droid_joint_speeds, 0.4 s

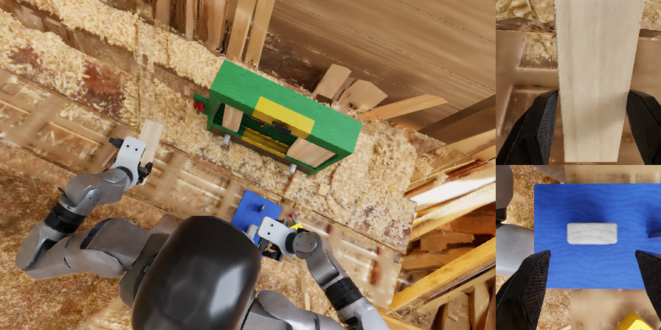R joints -37 -84 57 -37 33 27 41, 145 -114 86, -10 51 -85, 100 5 -8, 63. L joints 28 41 29 -44 -77 65 31, 169 258 74, 56 10 -82, 14 -99 -3, 47. Camera 71 32 857, 28 -3 -96, 46 -87 16

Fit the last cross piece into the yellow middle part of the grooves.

[0.00, 0.00, 0.00, 0.00, 0.00, 0.00, 0.00, 0.22, -0.20, -0.36, -0.67, -0.26, 0.56, -0.21, 0.29, 0.98]
